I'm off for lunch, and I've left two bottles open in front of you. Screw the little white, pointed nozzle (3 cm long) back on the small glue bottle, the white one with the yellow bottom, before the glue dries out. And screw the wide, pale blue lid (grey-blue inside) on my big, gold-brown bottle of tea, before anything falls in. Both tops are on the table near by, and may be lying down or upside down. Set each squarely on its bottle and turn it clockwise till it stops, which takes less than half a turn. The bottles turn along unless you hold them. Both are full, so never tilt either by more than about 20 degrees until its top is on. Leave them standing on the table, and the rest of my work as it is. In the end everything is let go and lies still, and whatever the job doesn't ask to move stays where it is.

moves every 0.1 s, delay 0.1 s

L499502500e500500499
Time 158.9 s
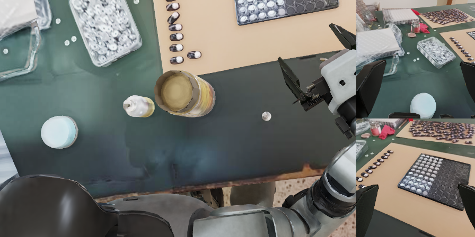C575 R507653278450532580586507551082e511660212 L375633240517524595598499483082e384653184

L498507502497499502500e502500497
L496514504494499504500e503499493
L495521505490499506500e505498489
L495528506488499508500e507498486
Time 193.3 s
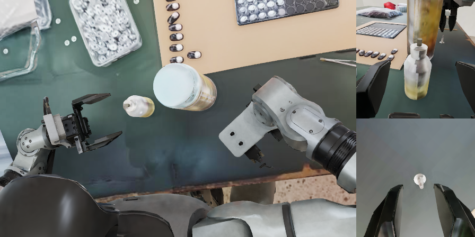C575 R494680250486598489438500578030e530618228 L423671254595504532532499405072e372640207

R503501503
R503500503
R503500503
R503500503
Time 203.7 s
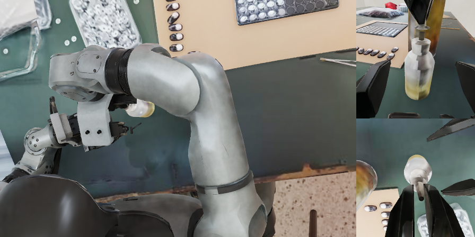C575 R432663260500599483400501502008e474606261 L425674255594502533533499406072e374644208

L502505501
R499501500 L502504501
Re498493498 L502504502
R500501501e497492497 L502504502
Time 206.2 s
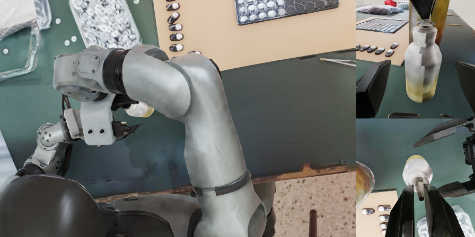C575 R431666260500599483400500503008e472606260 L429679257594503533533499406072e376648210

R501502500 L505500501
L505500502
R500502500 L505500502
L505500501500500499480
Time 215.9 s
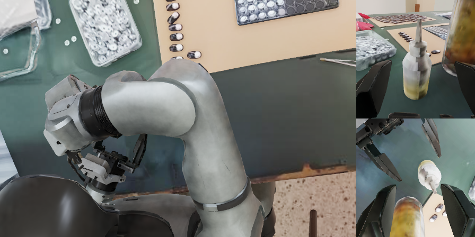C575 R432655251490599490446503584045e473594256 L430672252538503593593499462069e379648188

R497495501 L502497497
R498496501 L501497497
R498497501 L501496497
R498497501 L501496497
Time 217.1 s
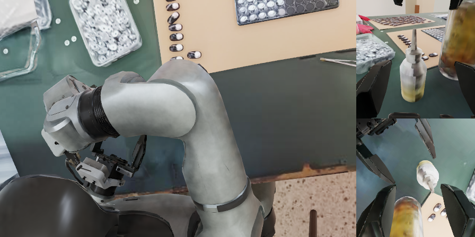C575 R431654251489599491445501584045e474594255 L430669251538503593593499462069e378646187

hold
hold
hold
hold
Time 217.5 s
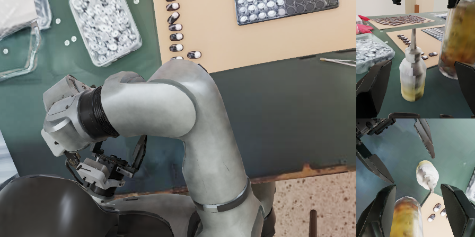C575 R431654251489599491445501584045e474593255 L431669251538503592592500462069e378646187

hold
hold
hold
hold
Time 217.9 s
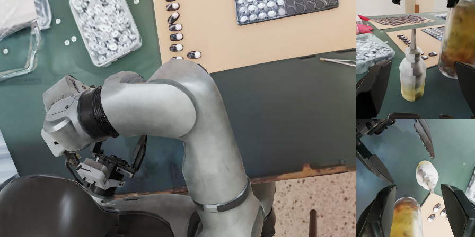C575 R431654251489599491445501584045e474593255 L431669250538503592592500462069e378646187

hold
hold
hold
hold
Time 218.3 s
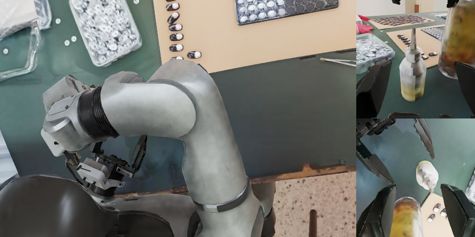C575 R431654251489599491445501584045e474593255 L431669250538503592592500462069e378646187

hold
hold
hold
hold
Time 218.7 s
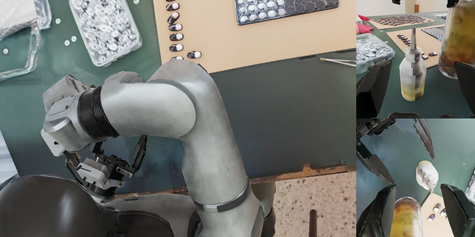C575 R431654251489599491445501584045e474593255 L431669250538503592592500462069e378646187

done
